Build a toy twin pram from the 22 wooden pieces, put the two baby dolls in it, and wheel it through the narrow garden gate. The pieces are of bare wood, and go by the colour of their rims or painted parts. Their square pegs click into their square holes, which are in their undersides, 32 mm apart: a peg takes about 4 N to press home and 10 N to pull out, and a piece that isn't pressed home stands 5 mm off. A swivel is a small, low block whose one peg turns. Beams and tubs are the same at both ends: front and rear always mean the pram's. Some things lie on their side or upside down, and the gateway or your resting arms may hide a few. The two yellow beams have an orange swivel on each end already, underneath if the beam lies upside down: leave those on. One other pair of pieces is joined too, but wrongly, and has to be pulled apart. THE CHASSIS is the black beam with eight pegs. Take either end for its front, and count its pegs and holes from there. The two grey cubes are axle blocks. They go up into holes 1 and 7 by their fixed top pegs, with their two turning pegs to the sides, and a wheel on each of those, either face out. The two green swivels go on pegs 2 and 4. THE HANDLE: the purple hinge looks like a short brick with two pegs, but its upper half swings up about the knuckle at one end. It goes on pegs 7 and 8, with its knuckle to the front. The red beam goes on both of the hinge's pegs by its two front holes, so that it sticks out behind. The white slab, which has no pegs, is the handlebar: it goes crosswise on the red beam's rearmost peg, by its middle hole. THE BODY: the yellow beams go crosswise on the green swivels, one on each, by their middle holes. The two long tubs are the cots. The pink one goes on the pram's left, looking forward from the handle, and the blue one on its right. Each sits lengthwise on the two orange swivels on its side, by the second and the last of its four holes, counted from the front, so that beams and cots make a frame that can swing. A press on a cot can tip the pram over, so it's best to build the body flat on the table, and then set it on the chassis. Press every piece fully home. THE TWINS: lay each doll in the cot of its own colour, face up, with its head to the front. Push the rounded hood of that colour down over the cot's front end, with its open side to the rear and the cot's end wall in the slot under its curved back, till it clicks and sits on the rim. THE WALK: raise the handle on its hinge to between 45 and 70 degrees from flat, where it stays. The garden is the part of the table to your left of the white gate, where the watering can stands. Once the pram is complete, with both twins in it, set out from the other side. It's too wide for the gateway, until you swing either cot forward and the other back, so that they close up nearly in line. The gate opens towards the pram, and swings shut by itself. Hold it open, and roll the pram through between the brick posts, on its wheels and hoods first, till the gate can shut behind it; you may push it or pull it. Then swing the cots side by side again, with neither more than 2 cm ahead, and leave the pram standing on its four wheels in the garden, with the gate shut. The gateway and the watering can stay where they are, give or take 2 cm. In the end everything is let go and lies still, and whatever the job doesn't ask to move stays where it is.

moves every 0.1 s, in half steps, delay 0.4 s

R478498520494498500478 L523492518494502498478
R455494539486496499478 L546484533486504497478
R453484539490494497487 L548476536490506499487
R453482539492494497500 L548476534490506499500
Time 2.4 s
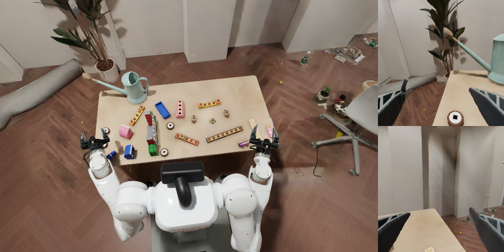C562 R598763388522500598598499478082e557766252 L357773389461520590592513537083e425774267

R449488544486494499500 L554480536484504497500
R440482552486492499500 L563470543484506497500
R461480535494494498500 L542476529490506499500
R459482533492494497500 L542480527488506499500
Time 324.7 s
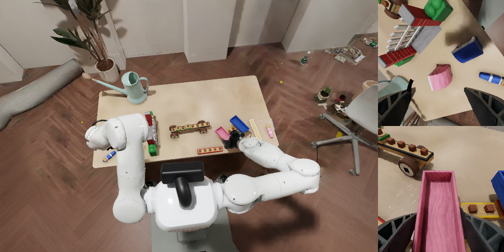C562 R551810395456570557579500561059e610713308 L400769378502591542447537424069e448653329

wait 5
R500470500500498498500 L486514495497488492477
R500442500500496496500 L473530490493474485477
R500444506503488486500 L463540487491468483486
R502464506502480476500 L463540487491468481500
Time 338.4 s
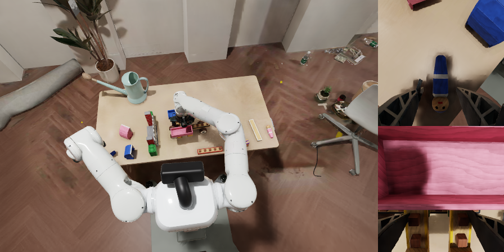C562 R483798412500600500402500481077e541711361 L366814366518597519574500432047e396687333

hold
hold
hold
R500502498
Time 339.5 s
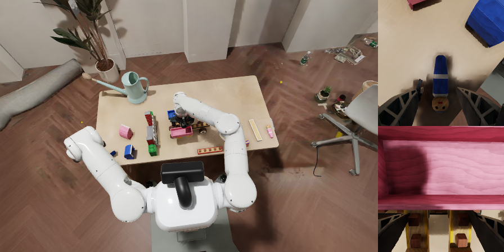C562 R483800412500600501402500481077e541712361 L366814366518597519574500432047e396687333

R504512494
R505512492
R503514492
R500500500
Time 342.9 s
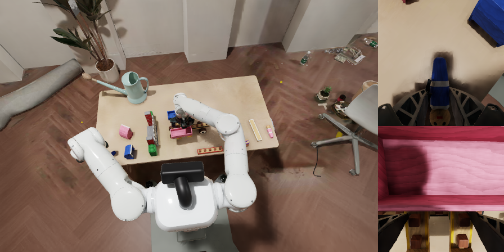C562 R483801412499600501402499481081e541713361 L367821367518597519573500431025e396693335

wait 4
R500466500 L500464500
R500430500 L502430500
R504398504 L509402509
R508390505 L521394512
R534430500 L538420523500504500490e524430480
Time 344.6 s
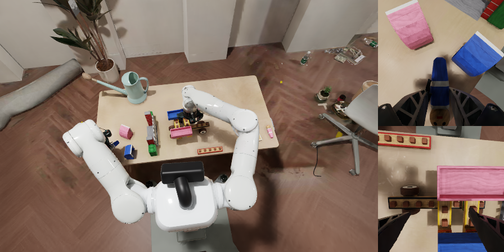C562 R496782408499600501402499480081e558701358 L380795374518597517569500428025e406670331

R557502488 L552484528498510500490e516488501
R575502487500498500500 L567478539500514500490
R547500491 L542486525500510500490
R545500491502498500500 L542488523500510500490
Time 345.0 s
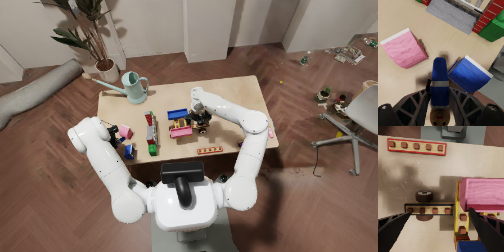C562 R507783406499600500402499479081e568700355 L389792379519597516564500423025e411667332

R557502488 L552486528500510500490
R573502485500498500500 L567482539500514500490
R547500491 L542488525500510500490
R545502491 L542490525500508500490e508498503
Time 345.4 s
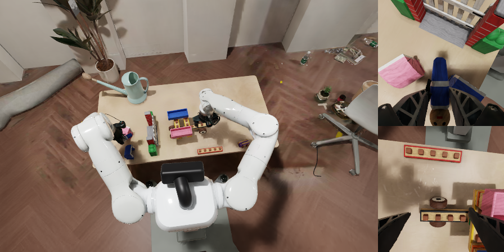C562 R517784404500600500403500478081e576700352 L398789384520597514558500419025e414665333

R557502488500496500500 L552490528500510500490e510498503
R573504487 L569484539502514498490
R545502491 L542488525500510500490
R545502491 L542490523500508500490
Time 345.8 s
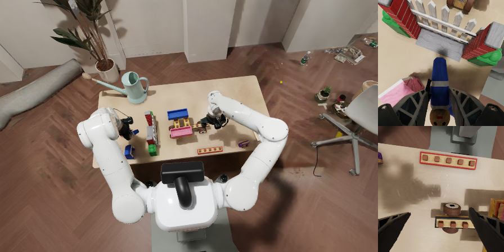C562 R529784401500600501403500475081e585701346 L409787390520597512552500415025e419664335

R557504488500496500500 L552490530500510500490
R573506485 L569486537500514500490
R551496494 L542490525500508500490
R548494497502498498500 L542490525500510500490e506506506
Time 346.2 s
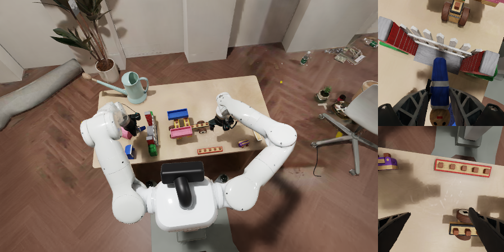C562 R539785399500600500403500474081e591701341 L418784395522597511546500411025e422664336

R557504490e504452478 L552490528500512500490e507510509
R577504490502498498500 L571486539502514498490
R546498497 L544492523500508500490
R545504493500500500500e505482484 L544490525500508500490
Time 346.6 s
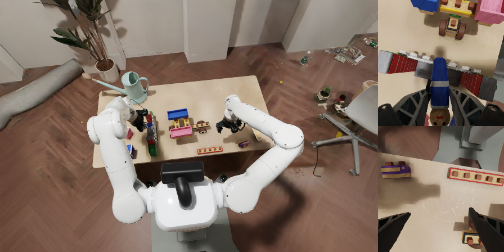C562 R550787396499600500404499472081e594693335 L429782401522597509539500408025e427665338

R555510490500496500500e507482482 L552488530500510500490
R575512489 L569486537500514498490
R546506495 L542492523500508500490e507514511
R538518495e502494494 L542490525502508500490e505514510
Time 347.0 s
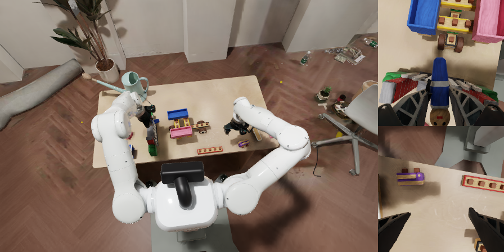C562 R560788394499600500404499471081e596688332 L438780406523597508533500406025e429666340

R544532495500498500500e498494500 L556488532500510498490
R559540492 L569486537500514498490
R536524497 L544492525502508498490
R518538495 L542490525502504500490
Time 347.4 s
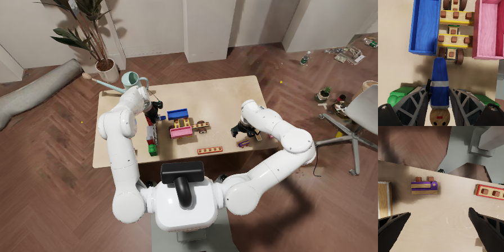C562 R571792392498600500405499469081e598688328 L449778412524597506526500404025e434670343

R510554501e476500532 L552488530500504500490
R512570497e469504542 L571484537
R512542497 L544490525
R506534498 L541500521e509528513
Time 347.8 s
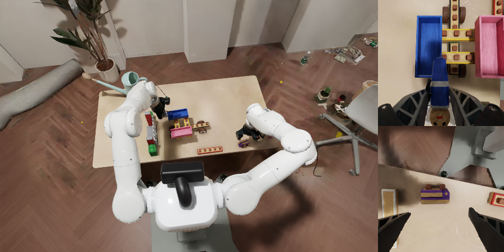C562 R578799391499600500405499468081e598688329 L458776417525597505521500402025e438674346

R502532504 L539508521e509536515
R502532502e480504525 L547508521
R500524500e480500523 L537506519
R504512500 L521514510
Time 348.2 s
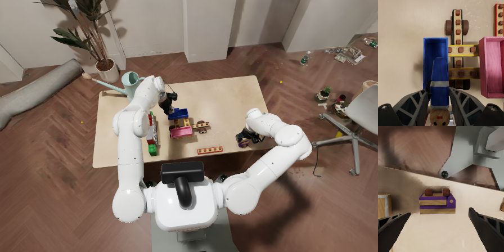C562 R580809390500600500405500468081e594690334 L468774423524597505519500402025e443678348

R502502502 L508518503
R502498504 L502520500
R502498506 L502516502
R502498506e489492509 L502516500
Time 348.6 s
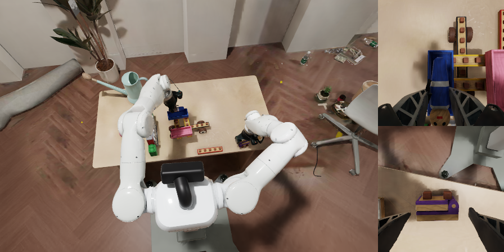C562 R580814390499600500405499468081e592691337 L474776426525597505519500402025e445683350

R502498504e487490509 L502516500
R502498502 L502516500
L502512500
L502506500
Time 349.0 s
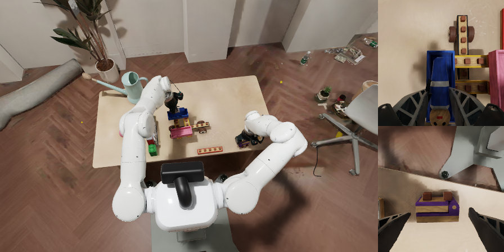C562 R580814390499600500405499469081e592691338 L475779426526597505519500402025e445686351

hold
hold
hold
hold
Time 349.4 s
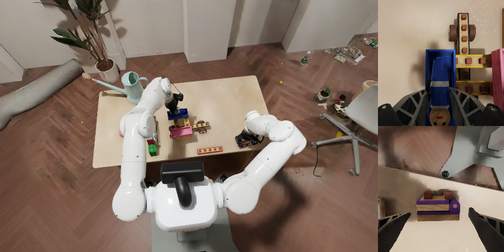C562 R580814390500600500405500468081e591690338 L475782426526597505519500402025e445687351

L502510500500502498490
L502518500500500496490
L500514500
L498510500500500496490
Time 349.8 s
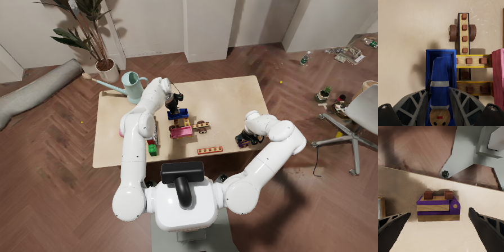C562 R580814390500600500405500468081e590690339 L475782426526597505519500402025e445688352

L500512500
L498516498500498496490
L500510500
L500510500
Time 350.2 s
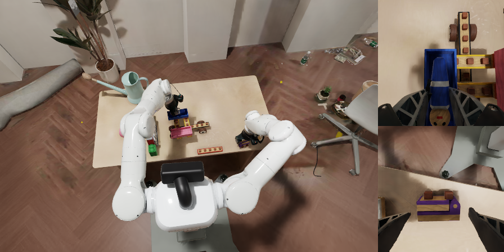C562 R580814390500600500405500468081e590690339 L475784427528596505518500402025e445689352

L502512500
L500506500
L500500502
L500498502
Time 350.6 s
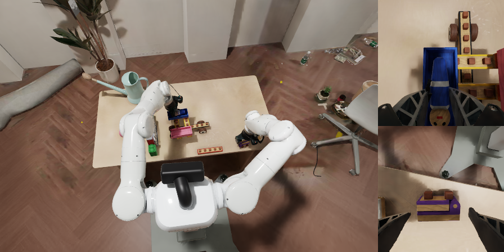C562 R580814390500600500405500468081e590690339 L475787426529596505519500402025e444690352

L500498502
L502500500
hold
L500500500500500498514
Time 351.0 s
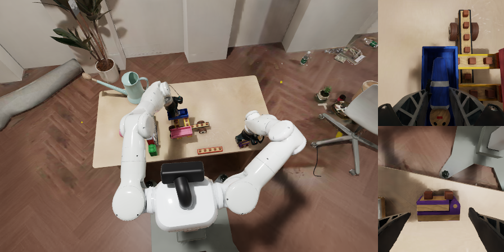C562 R580814390500600500405500468081e590690339 L475788426529596506519500402025e444691352

L500500500500500498506
hold
hold
hold
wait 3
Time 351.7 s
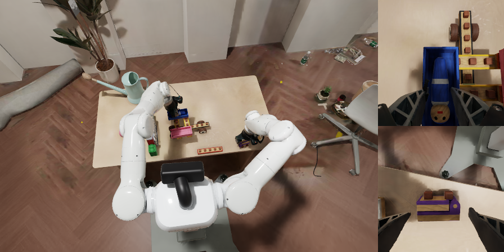C562 R580814390500600500405500468081e590690339 L475788427530595506519500402031e443690352

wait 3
L500464500
L500430500
L477436486
L452466466
L451488462
L450496464500502504500e455466481
L445504458e449470480
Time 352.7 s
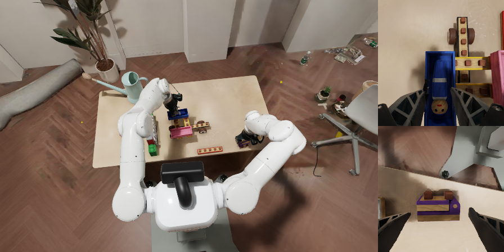C562 R580814390500600500405500468081e590690339 L474778426530595506519501402031e441684350

L443504452498502502500
L443504454498504504540
L439504455500506504540
L437504455500504504536
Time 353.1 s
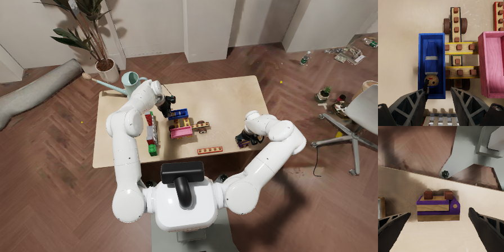C562 R580814390500600500405500468081e590690339 L464778419529596506518501402031e435676347

L437504455500504504517
L437506453500504504506e452484472
L437506453500504504500e450486470
L441504456498504504500
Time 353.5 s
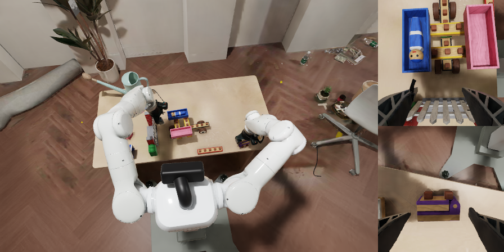C562 R580814390500600500405500468081e590690339 L453779410527596505515501401068e427671342

L441504456
L439504455500504504500
L437506455500504504500
L437506455500504504500e458494467
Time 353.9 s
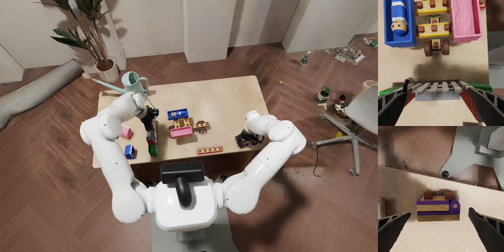C562 R580814390500600500405500468081e590690339 L440780400524597503511501401079e418667336

L437506455500502504500e456496467
L441506456500502504500
L439508455500504504500
L439508455498504504500
